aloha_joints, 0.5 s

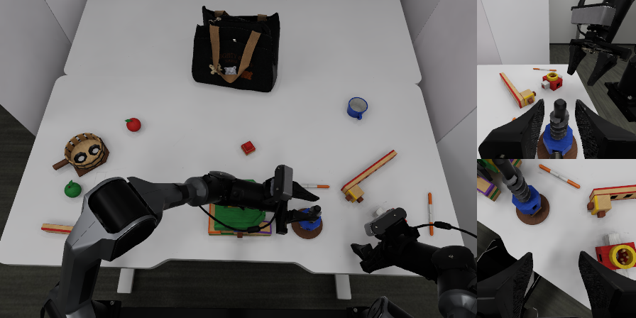R joints -38 57 -17 38 50 -92, 169 -295 104, 39 31 -87, 54 -84 -5, 59. L joints -48 122 -69 66 -50 -37, 235 -172 130, -9 -96 -27, -100 9 2, 40. Camera -3 -9 848, 44 1 -90, 3 -100 0
[-0.838, 2.134, -1.212, 1.151, -0.880, -0.643, 0.39, -0.670, 0.988, -0.296, 0.671, 0.875, -1.604, 0.59]

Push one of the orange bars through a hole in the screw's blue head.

[-0.977, 1.890, -1.104, 1.063, -0.432, -0.823, 0.40, -0.757, 1.011, -0.281, 0.680, 0.822, -1.257, 0.55]
